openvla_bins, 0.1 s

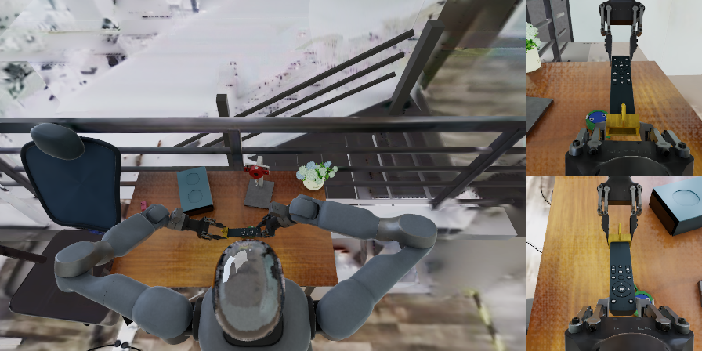R -26 238 1197, -56 41 72, 8 -83 55, 37. L -166 253 1238, 90 30 32, -8 83 -55, 44. Camera 1268, -1 -55 -84

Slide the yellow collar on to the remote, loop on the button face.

128 128 128 128 128 128 0 132 127 127 128 128 128 0
